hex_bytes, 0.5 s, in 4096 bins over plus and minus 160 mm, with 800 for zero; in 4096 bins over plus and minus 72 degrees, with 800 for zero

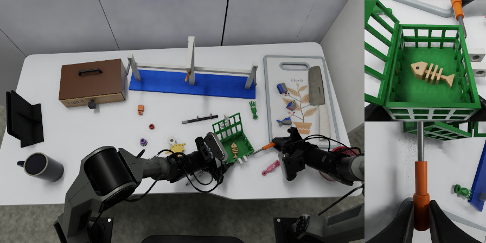R 272 806 267, -52 69 51, -31 -71 64, 14. L 100 824 239, 74 58 33, 42 -3 -91, 74. Camera 844, -4 92 40, 100 4 0

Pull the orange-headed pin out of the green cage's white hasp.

8017FC802800800800FFF8008008008008008004C3
